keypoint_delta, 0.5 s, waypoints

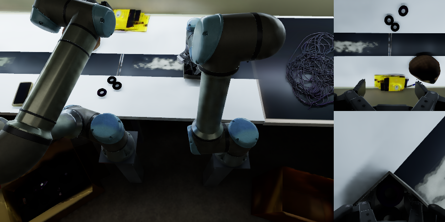R 115 949 789, 0 100 0, -62 0 78, 54. L -285 556 740, 1 88 48, -100 -2 5, 88. Camera 976, -2 87 49, 100 2 0

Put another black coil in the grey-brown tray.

R502473501503501497497500504
